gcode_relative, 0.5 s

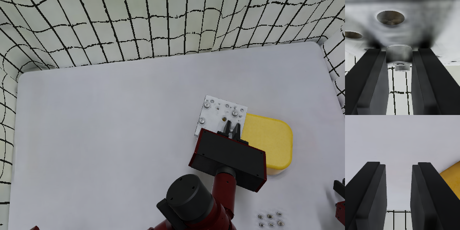R 359 -351 80, 61 9 -79, -14 99 1, 14. L 512 -63 142, 74 -34 -58, 42 91 0, 13. Camera 376 111 720, 30 -5 -95, -7 -100 3

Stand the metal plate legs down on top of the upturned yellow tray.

T1 G91 G1 X0.0 Y0.0 Z0.0 A0.0 B0.0 C0.0 S13.6
T2 G91 G1 X-30.8 Y-78.3 Z-10.9 A0.3 B0.0 C-9.1 S0.0
